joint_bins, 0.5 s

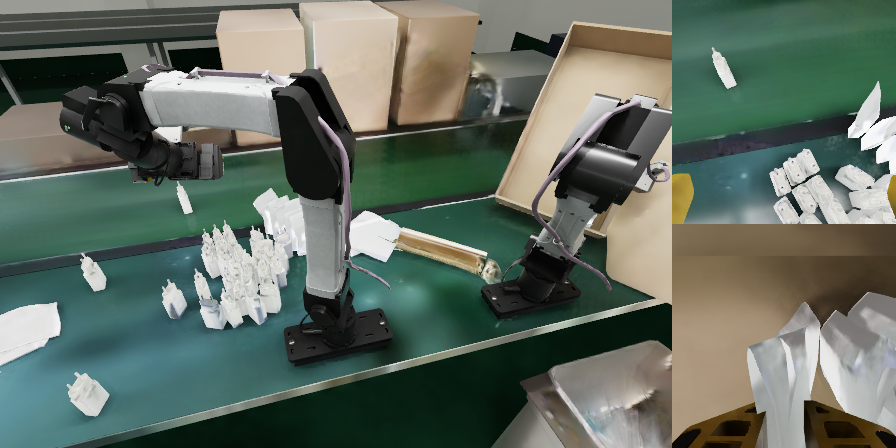R joints -57 63 40 -21 -4 86, 186 -473 162, 45 -56 -69, -43 54 -72, 14. L joints 60 90 88 -69 45 63, 265 442 263, 72 -14 -68, -18 -98 1, 94. Camera -361 305 613, 74 -19 -65, -24 -97 0

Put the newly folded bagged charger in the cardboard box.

128 128 128 128 128 128 0 128 128 128 128 128 128 255
